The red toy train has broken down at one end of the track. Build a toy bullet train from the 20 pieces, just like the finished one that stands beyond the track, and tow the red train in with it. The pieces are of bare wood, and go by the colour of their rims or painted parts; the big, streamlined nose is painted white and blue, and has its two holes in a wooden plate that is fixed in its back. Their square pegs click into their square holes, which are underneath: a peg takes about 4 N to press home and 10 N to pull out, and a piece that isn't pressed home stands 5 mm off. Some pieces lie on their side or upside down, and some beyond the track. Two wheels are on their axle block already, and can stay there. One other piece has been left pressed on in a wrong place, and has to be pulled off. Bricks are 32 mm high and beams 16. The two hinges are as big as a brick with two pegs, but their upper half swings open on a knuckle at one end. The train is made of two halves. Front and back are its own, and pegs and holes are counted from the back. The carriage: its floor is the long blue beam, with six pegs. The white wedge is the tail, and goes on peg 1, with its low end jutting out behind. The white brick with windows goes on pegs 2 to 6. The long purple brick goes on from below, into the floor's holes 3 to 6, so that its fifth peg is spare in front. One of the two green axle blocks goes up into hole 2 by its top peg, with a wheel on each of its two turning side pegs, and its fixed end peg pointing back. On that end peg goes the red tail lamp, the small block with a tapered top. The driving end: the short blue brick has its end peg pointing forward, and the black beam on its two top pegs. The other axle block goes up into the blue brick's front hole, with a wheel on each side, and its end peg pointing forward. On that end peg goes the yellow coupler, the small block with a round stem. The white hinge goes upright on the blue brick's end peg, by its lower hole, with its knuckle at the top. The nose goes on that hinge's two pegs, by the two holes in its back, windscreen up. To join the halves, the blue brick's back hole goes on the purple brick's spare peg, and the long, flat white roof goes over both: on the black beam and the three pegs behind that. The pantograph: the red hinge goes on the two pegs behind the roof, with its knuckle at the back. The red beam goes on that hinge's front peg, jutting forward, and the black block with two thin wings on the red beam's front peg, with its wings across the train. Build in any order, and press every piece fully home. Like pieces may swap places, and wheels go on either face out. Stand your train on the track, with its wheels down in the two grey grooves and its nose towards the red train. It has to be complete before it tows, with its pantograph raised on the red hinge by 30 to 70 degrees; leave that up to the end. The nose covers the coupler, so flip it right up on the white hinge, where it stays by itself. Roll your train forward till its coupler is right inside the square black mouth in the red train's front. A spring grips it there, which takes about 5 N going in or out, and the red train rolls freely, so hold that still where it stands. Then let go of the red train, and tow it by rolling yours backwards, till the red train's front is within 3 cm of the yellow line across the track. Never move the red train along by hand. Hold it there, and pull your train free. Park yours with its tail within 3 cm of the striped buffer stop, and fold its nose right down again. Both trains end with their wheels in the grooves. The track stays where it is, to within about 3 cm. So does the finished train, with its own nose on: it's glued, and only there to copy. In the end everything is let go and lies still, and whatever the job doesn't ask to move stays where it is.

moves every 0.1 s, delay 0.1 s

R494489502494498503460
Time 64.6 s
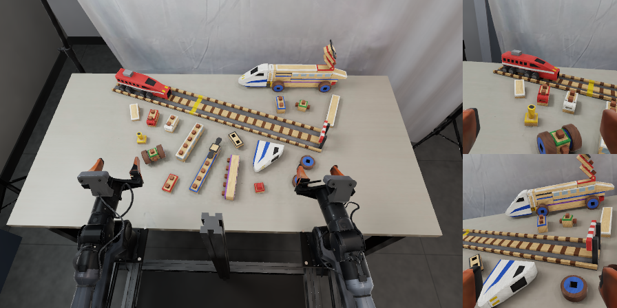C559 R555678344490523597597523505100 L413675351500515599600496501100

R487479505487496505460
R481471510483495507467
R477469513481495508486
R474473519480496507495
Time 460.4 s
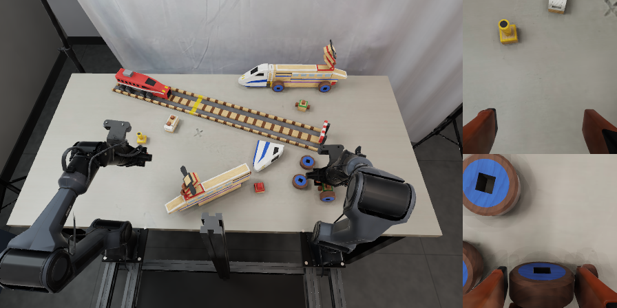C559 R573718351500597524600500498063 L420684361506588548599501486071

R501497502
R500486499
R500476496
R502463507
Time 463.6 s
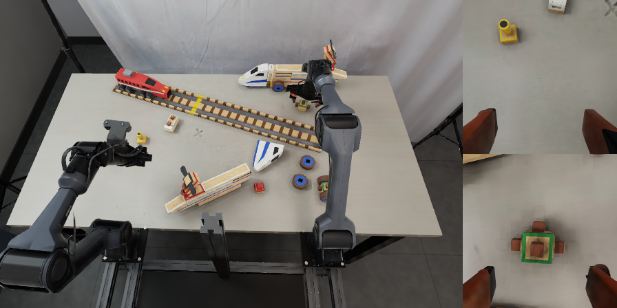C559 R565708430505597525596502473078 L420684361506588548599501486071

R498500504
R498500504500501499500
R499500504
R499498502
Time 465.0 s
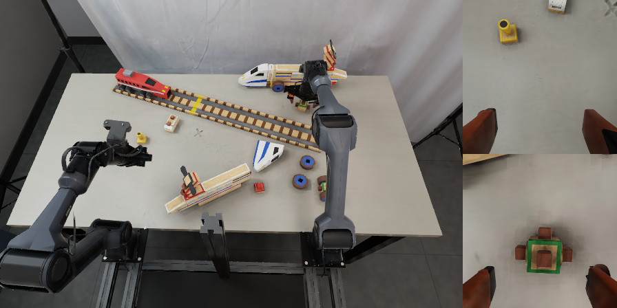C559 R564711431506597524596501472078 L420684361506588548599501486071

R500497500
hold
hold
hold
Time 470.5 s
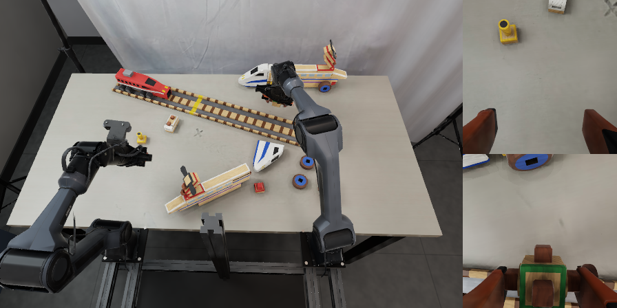C559 R536705427505595530595504470057 L420684361506588548599501486071

R462492482503500502490
R471493487503500501490
R469495485
R468497480502499502490
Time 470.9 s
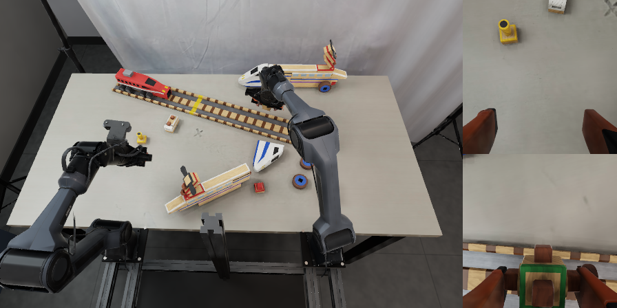C559 R526703422505595531595505470057 L420684361506588548599501486071

R465498476
R473497483
R475499481501500501490
R473501476500499501490
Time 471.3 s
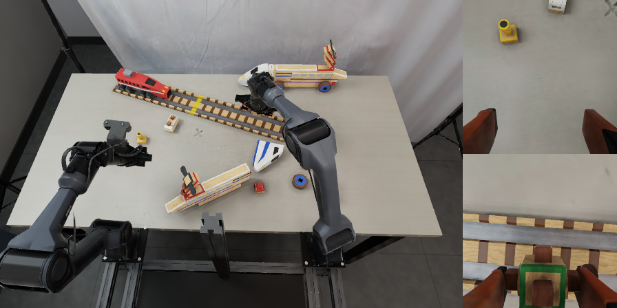C559 R518704415504595531595506470057 L420684361506588548599501486071

R471504471
R478502480
R478504477500499501490
R479506473499499501490
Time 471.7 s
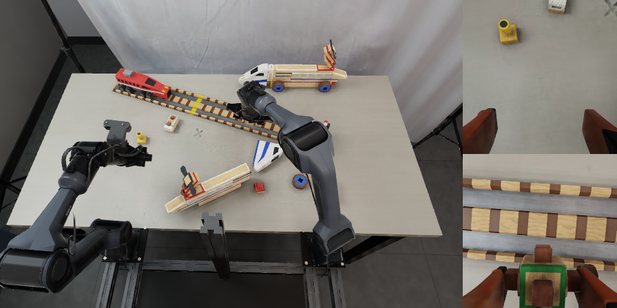C559 R510706407504595530595505470057 L420684361506588548599501486071

R477508467498500500490
R482505477
R483507475
R484510471499499500490
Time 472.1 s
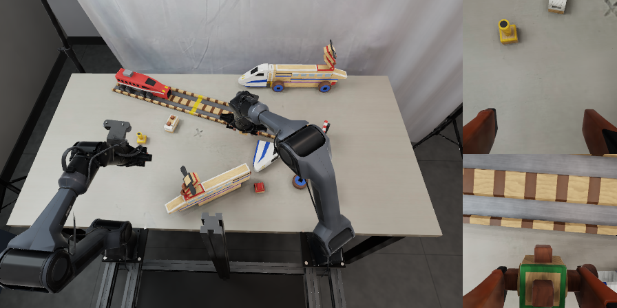C559 R505708398505596527595504470057 L420684361506588548599501486071

R484512466499499499490
R487508477
R489508479500499500490
R491508481500499500490
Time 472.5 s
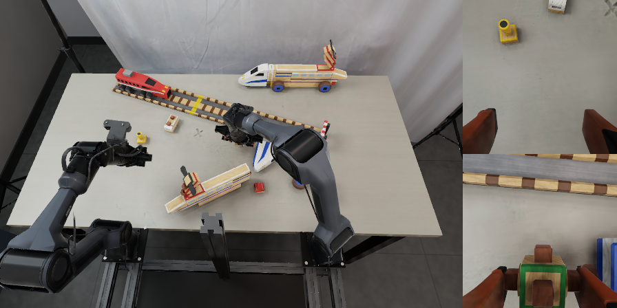C559 R501712388506597525596501471057 L420684361506588548599501486071

R492509480499500500490
R493506485
R494506490
R495507493
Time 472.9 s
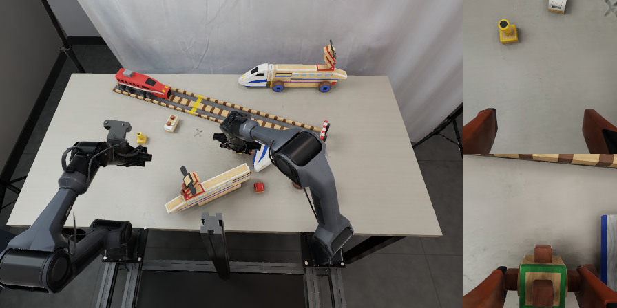C559 R500716383507597524596500471057 L420684361506588548599501486071

R495508494
R495508494500499500490
R495505495
R496506497
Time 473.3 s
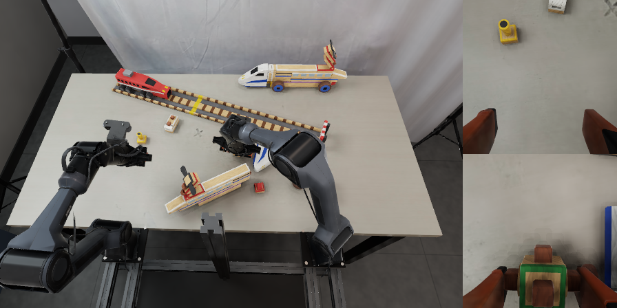C559 R499717381507597524596501471057 L420684361506588548599501486071

R497509498
R497512498
R497511498
R497508498
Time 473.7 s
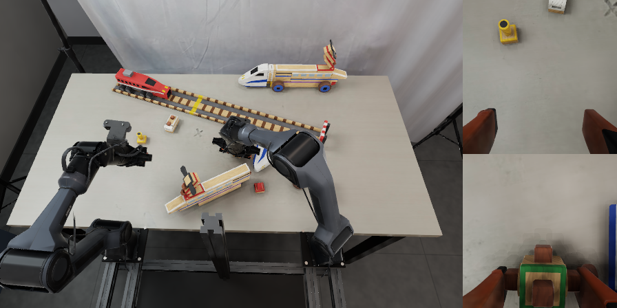C559 R499719381507597524596501471057 L420684361506588548599501486071

R497505498
R497504498
R497504498
R498503498
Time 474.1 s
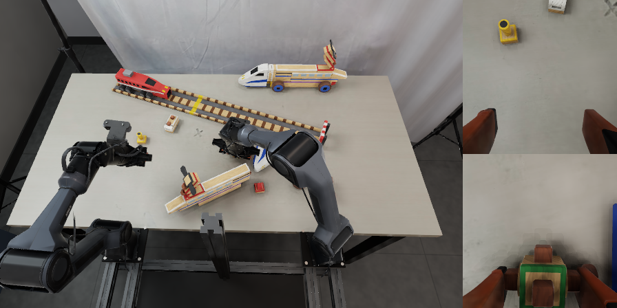C559 R499720381507597524596501471057 L420684361506588548599501486071

hold
hold
hold
R500501500500500500521
R500501500500500500521
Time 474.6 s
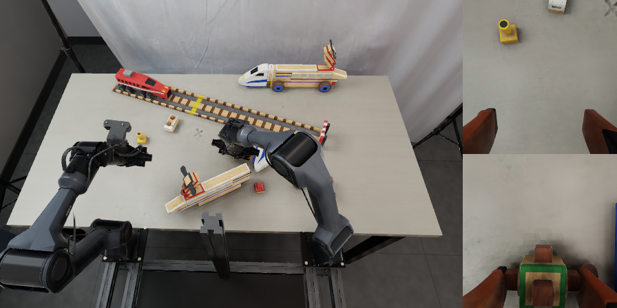C559 R499721380507597524596500471060 L420684361506588548599501486071

R500501500500500500514
hold
R500489497
R499478494
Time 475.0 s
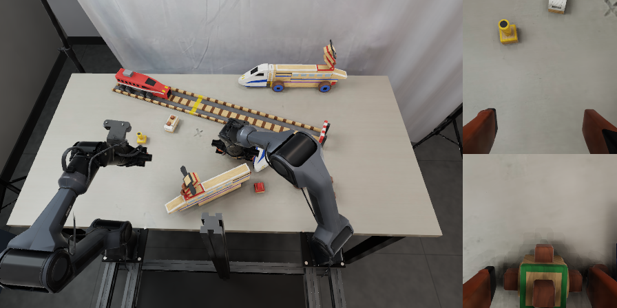C559 R498721380507597524596500471077 L420684361506588548599501486071

R498460489501502503500
R497447484501504506500
R494438481502508512485
R494435477502511515485
